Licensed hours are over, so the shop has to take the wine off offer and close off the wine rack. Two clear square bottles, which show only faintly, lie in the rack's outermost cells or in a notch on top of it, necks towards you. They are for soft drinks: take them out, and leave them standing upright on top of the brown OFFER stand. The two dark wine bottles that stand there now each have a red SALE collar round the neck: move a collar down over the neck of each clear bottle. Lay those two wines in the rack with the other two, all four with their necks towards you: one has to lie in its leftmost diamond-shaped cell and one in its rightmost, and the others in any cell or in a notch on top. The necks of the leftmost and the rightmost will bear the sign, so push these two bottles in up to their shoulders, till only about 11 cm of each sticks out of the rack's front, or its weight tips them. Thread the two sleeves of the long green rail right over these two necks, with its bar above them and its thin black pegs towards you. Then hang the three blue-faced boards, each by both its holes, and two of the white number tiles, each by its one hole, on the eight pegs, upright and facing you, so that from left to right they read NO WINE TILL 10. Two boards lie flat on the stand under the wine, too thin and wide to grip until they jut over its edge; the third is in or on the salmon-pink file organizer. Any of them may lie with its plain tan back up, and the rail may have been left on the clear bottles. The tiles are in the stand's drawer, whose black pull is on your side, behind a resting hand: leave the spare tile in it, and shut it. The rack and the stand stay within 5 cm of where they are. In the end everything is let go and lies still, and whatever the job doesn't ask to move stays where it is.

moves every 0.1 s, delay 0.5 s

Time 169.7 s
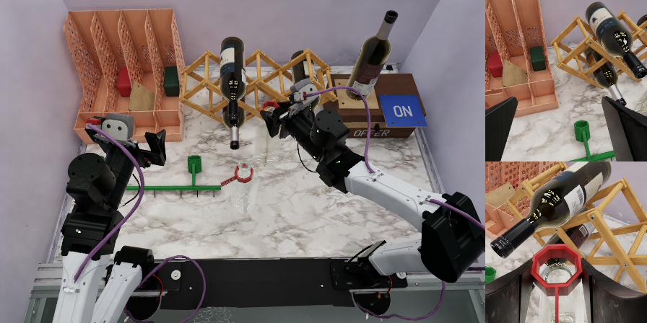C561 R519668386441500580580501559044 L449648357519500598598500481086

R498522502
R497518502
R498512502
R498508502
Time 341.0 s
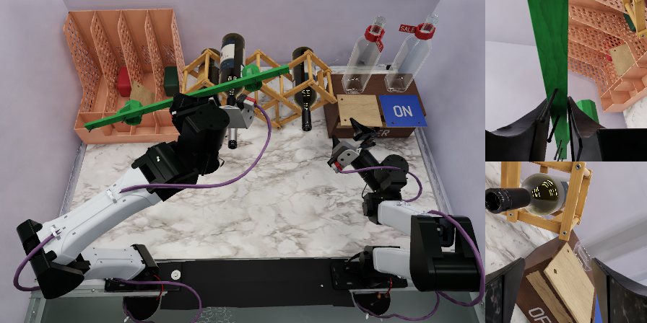C561 R569691385442494581542413524066 L467635370484514598534594492016

R486513504510490482500 L503501503498503495490
R491513502505494488500 L504501504499503496490
R494511499501496493500 L506500505499503496490
R496509498499497496500 L507500506499503496490
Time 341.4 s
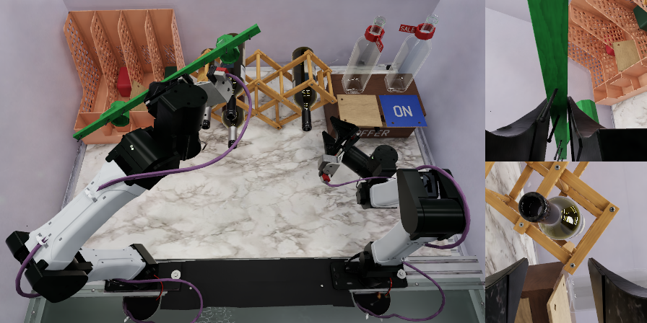C561 R562695392426498567508400506060 L459629370477515596548588498016

R496507499498498498500 L507500506499503496490
R497506499498499499500 L507500506499503496490
R498506500 L507499507500503496490
R498506500497499499500 L507499507500503496490
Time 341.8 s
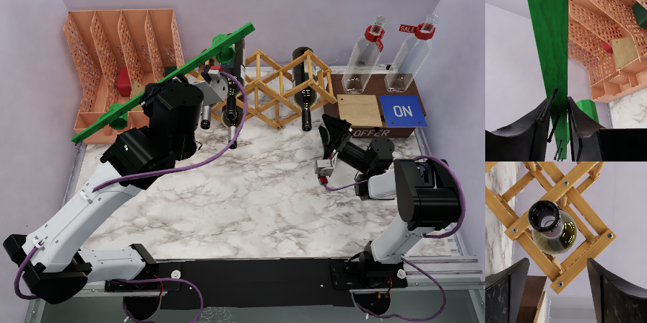C561 R559696393422503562493400495059 L458629369477516596549587497016

R498506500497499499500 L507499507500503496490
R498505500497499499500 L507499507500503496490
R498505499 L508499507500503496490
R498505499 L508499507500503496490
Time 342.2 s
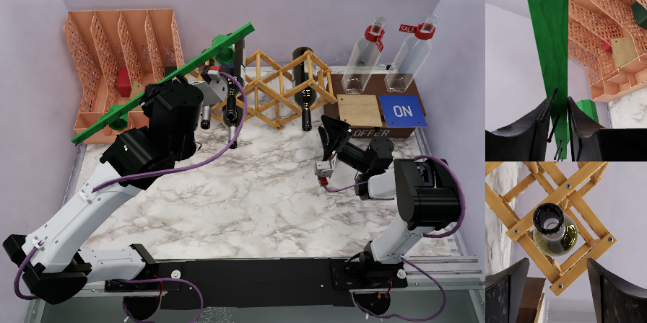C561 R559697393421503561492401494059 L458629369477517596549587497016

R498504499 L507498506500502497490
R498504499 L507498505500502497490
R498504499 L507498505500502497490
R498504499 L507499506
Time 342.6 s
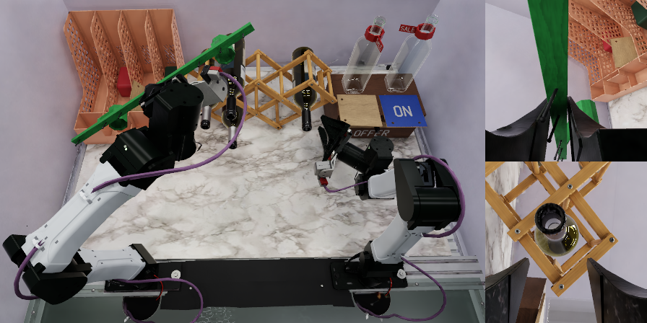C561 R559697393421504561491401495059 L458629369478517596549587496016

R498504499 L507500506
R498504499 L507500506
R498503499 L507500506
R498501499 L507500506
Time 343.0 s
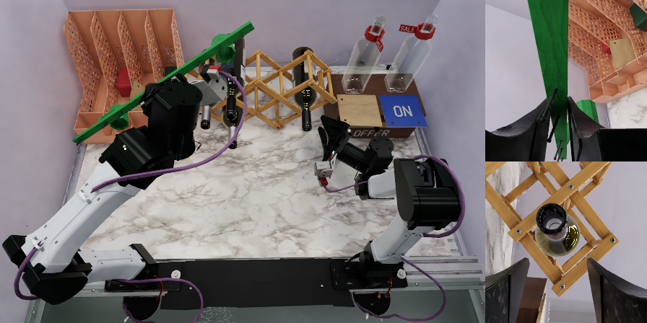C561 R559697393421504561491401495059 L458629369478517596550587497016

R498499499 L506500506
R498498499 L506500506
R498497500 L506501505
R498496500 L506502505
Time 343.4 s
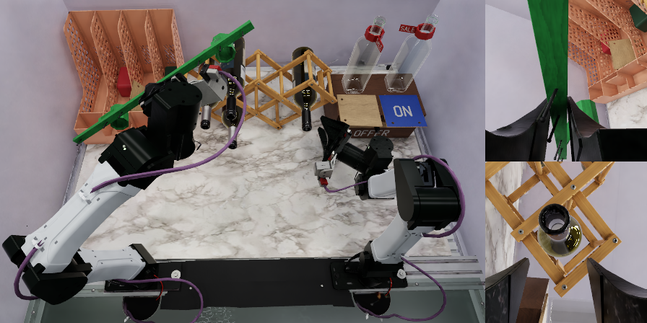C561 R559699393421505561491400497059 L458629369478517596550586496016

R498496500 L506502505
R498497499 L506502505
R499497499 L506502505
R496494503502500501500 L506502505
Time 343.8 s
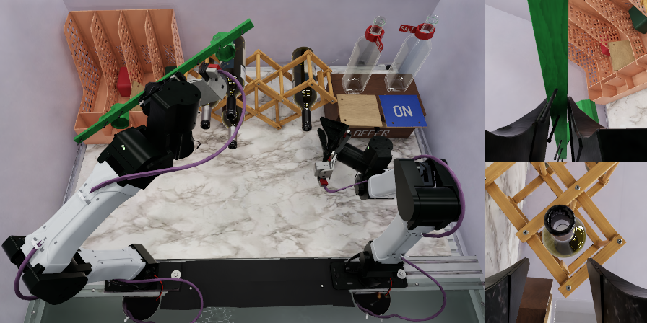C561 R559699393421506561491400498059 L458628369479516596551586497016

R492490506503501502500 L505502505
R484491512503501502500 L504502503
R479493518502502502500 L501501501
R480500521499503502500
R483504521498504502500
R488504518497505502500
R490505516497504502500
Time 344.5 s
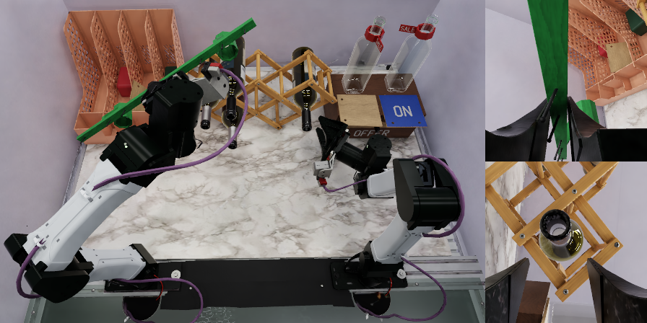C561 R556697394419505559491401495059 L459629370480517596552586495016

R494503512497504502500
R498503510497504502500
R501504506497504502500
R502504505497503502500
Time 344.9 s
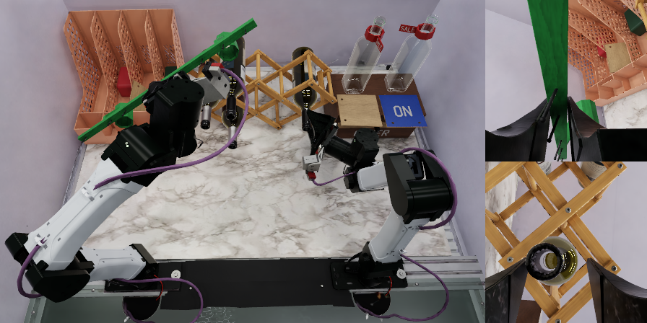C561 R548698399419504558491401494059 L459629370480518596552585495016

R501504503497502501500
R501504502498501501500
R501503502498501501460
R501502502499501501460
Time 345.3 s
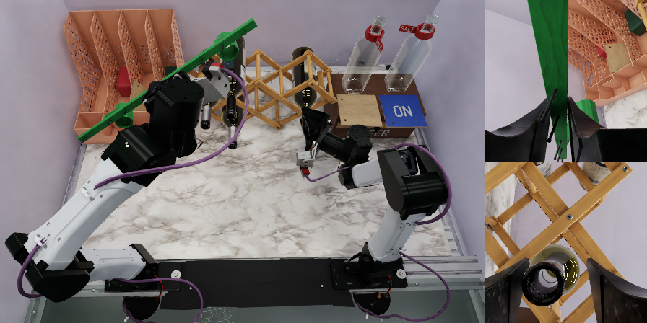C561 R546697401420504559491401494059 L459629370480518596552585495016

R501502502499501501460
R501501502499501501473
R501501502499501501473
R501501502499501501473
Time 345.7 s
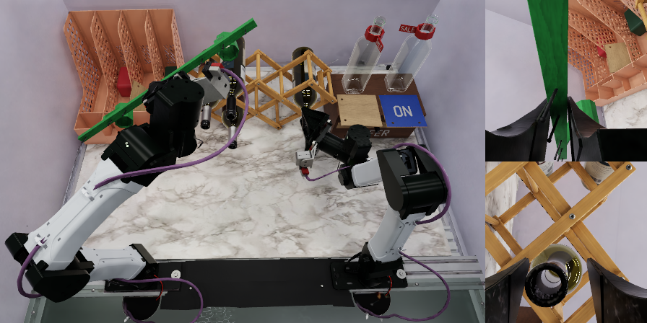C561 R546698401420505559491401495047 L459629370480518596552585495016

R501500502
R501500502
R501501502
R501500502
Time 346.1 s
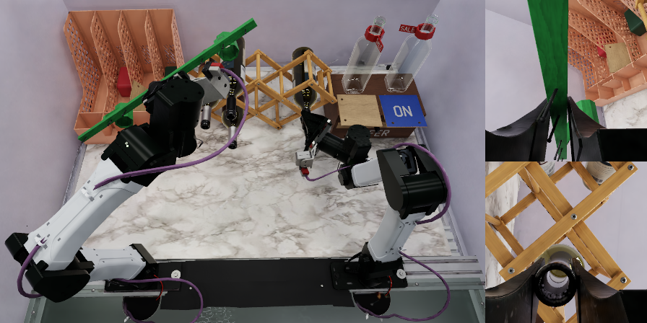C561 R546698401420505559491401496027 L459629370480518596552585495016

R501500502
R501501502
R501500502
R501500502
R501500502
R501500502
R501500502
R501500502
R501500502
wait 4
R503458498517501500490
R506416495533500500490
R506415493531500500490
R505416491528498500490
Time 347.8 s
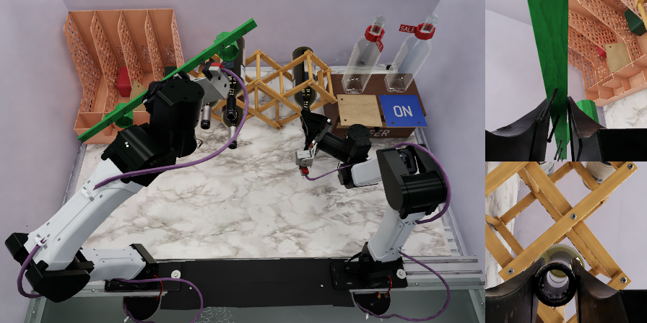C561 R546698402420505560491400496027 L459629370480518596552585495016

R504424484529499500490
R502432478530500499490
R501436479531500499490
R501440479531500498490
R502437485532500498490
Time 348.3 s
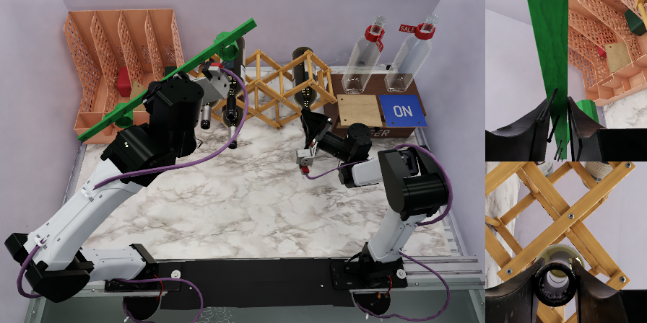C561 R546697401420506559493400499027 L459629370480517596552585495016

R502437488532501498490
R501471492516500498490
R500506496500499497490
R501505496500499497535
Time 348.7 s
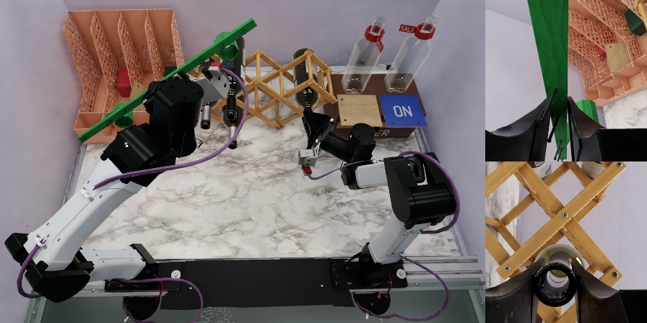C561 R547695399419506559494400501027 L459629370480517596552585495016

R501502496501500497535
R501501496502500498533
R501500496503500498500
R501499497503500498500
R501499497503500498500
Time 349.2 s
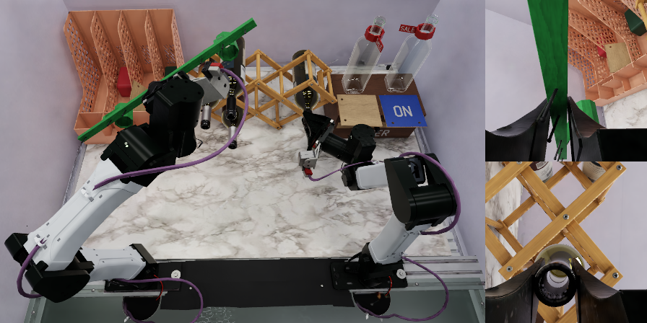C561 R547696398419506558493400502028 L459629370480517596552585495016

R501499497503500498500
R502499497503500498500
R502499497503500498500
R501499497503500498500
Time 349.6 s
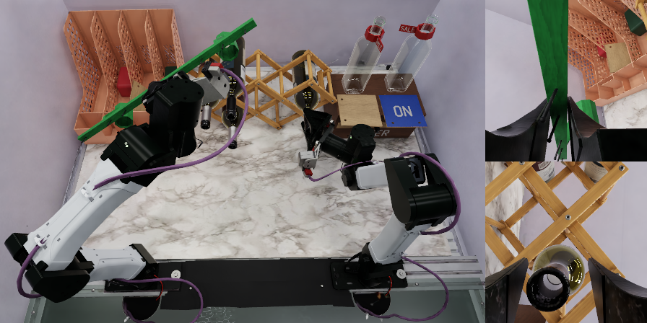C561 R547696398419507558493400502061 L459629370480517596552585495016

R500499496503499498500
R500499496503499498500
R501499496503500498500
R501499497503500498500
R501499496503500498500
R501499496503500498500
R500499496503500498500
R501499496503500498500
R501499497503500498500
R501499497503500498500
R501499496503500498500
R501499496503500498500
R501499497503500498500
R501499497503500498500
R501499497503500498500
R501499497503500498500
R501499497503500498500
R501500497
R501500497
R501500497
R501500496
R501500496
R507501490
R513501483499500499500
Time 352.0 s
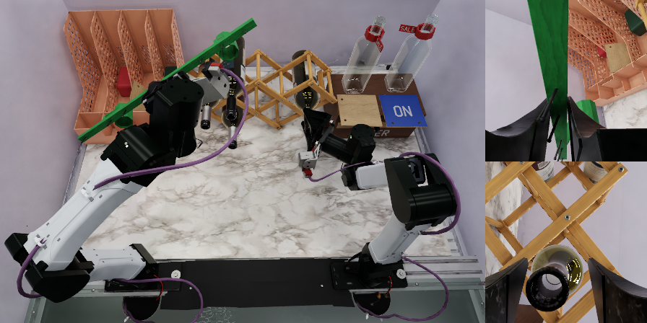C561 R547696398419507558492400500061 L459629370480517596552585495016

R522500475
R530494472
R530488470500499500500
R526486469497498501500
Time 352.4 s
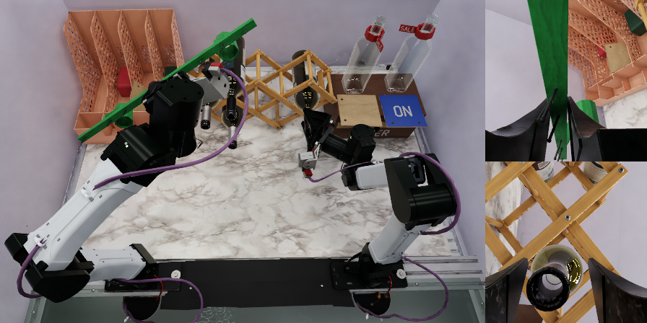C561 R547696398419507558491400500061 L459629370480517596552585495016

R518476455492500503500
R513469441487502505500
R505481432483505506500
R500501433478507507500
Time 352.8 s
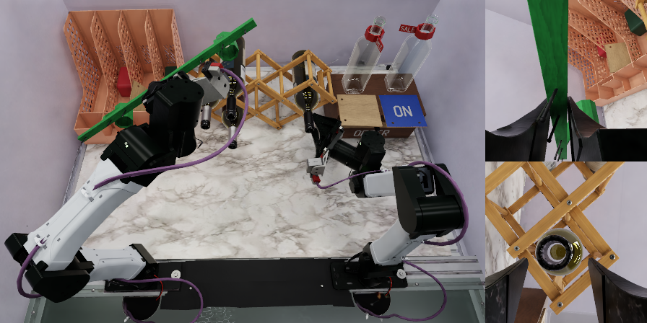C561 R556695392421507561491400499061 L459629370480517596552585495016

R490528455472509508500
R482542475468512507500
R473539499470515506500
R473530512475520504500
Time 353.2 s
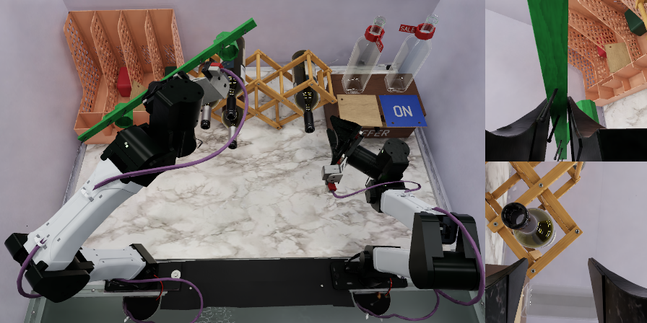C561 R561677377423501564492401492061 L459629370480517596552585495016

R472512528482524502500
R470494540489527501500
R462484541496527503500
R454478536501526505500
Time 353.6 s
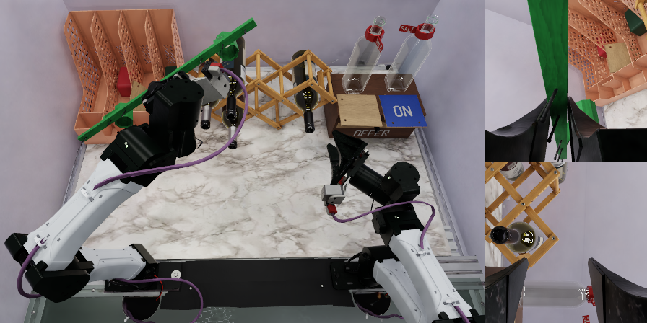C561 R553676362424505565498400506061 L459629370480517596552585495016

R448481514505524509500
R444479498508523512500
R448485482508521514500
R454492474508520514500
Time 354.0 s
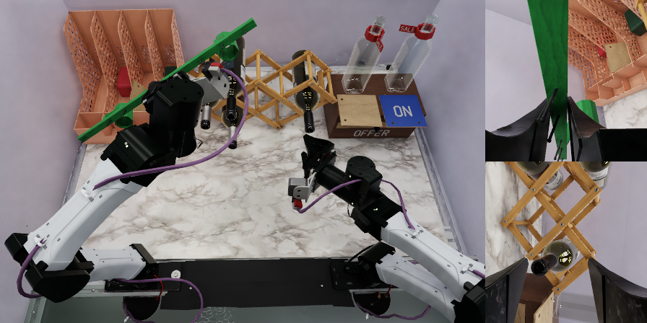C561 R537684369434524572493404526061 L459629370480517596552585495016

R461494476507519514500
R462495479507517514500
R461494491507515513500
R460495499507512511500
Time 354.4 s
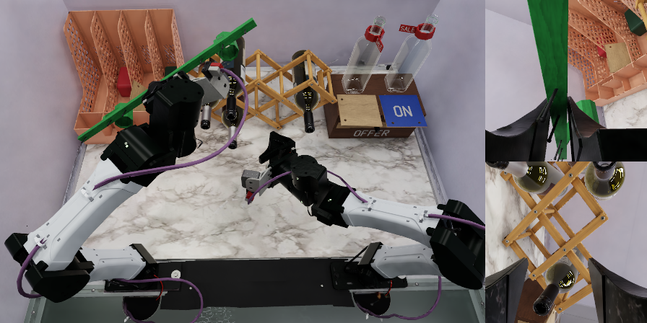C561 R515687367444524579493403524061 L459629370480517596552585495016

R461496514507509508500
R461497525508505504500
R466497544509501498500
R470498560510498494500
